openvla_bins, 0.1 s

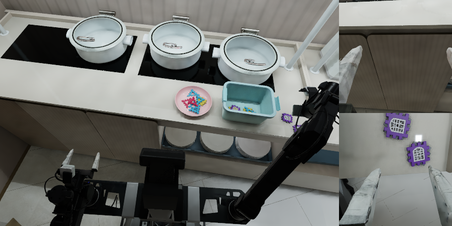R 586 6 891, 21 16 96, 97 9 -23, 58. L -345 166 810, 8 -82 57, 99 11 2, 99. Camera 894, 1 -52 -85

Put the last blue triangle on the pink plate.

113 120 126 131 125 127 171 128 128 128 128 128 128 255
